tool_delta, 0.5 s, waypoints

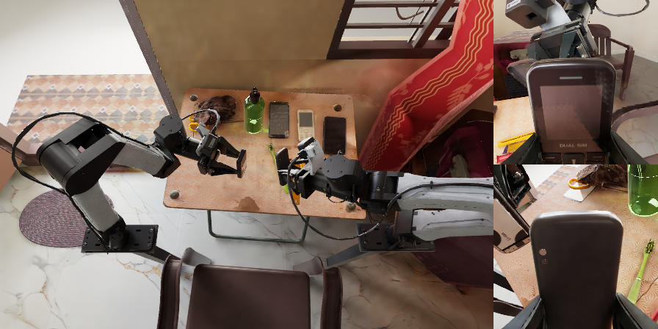R 103 688 305, -71 49 50, 67 28 68, 45. L -33 672 317, 94 1 -34, -34 -1 -94, 45. Camera 843, -1 91 42, 100 1 0

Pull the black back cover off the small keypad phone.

R456564477469457524489 L500500500501500500489
